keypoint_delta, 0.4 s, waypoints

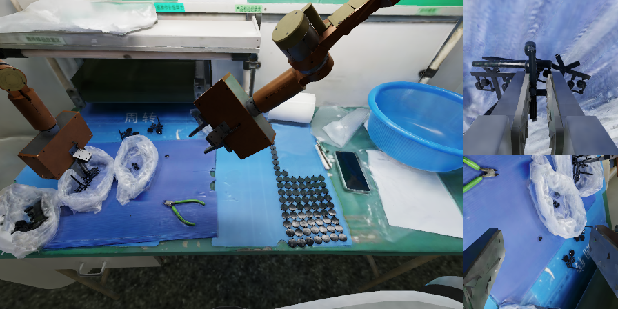R -62 359 364, -70 70 11, -64 -69 35, 43. L -412 502 383, 0 100 0, -11 0 -99, 7. Base. Head -10 48. Camera 582, 1 74 67, 100 -2 0

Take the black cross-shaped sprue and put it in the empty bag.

R500500500497497502503503499 L500508498497500483501500514 E500499
